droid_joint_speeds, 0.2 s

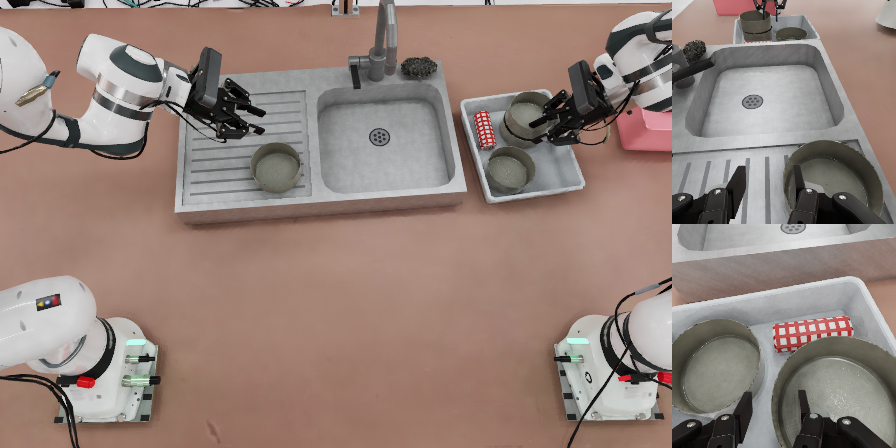R joints 5 22 -11 -128 57 127 -138, 512 -452 79, 0 62 -79, 100 -2 -2, 43. L joints 19 13 -40 -134 -70 138 130, 476 207 186, 0 -79 -62, -100 1 -2, 43. Camera -99 33 1037, 36 1 -93, 0 -100 -1

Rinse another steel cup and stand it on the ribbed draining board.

[0.01, 0.00, 0.00, 0.00, -0.01, 0.00, 0.01, 0.52, 0.03, -0.01, -0.03, -0.02, 0.01, 0.00, -0.01, 0.52]
